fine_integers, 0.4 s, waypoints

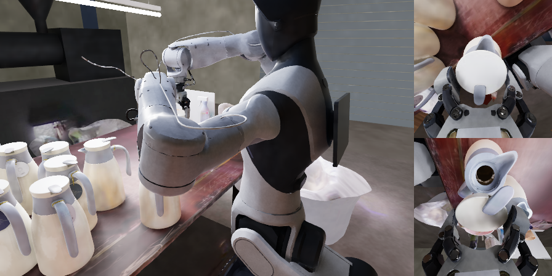R 442 5 283, 1 3 -100, 100 5 1, 97. L 306 281 232, 26 -18 -95, -57 -82 0, 97. Camera -258 822 596, 52 -77 -36, -83 -56 0
44173,498,28318,-21541,-22672,-396,9677,30623,28100,23177,28774,-8984,4614,9685

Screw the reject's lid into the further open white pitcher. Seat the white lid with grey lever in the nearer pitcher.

44664,2021,28322,-21361,-22471,-513,5585,30548,28172,22870,28803,-8948,4486,5528
